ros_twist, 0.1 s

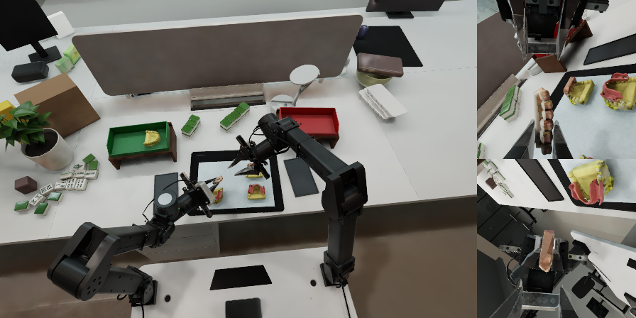R 316 -12 186, -24 84 -48, -58 -52 -62, 31. L 301 61 140, 61 -78 -13, -70 -46 -55, 15. Camera -86 -1 887, 53 -3 -84, -9 -100 -2

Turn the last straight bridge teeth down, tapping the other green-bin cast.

right_twist: {linear: {x: 0.000, y: 0.000, z: 0.000}, angular: {x: 0.00, y: 0.00, z: 0.00}}
right_gripper: {position: 0.031}
left_twist: {linear: {x: 0.005, y: -0.001, z: -0.003}, angular: {x: 0.00, y: 0.00, z: 0.00}}
left_gripper: {position: 0.010}
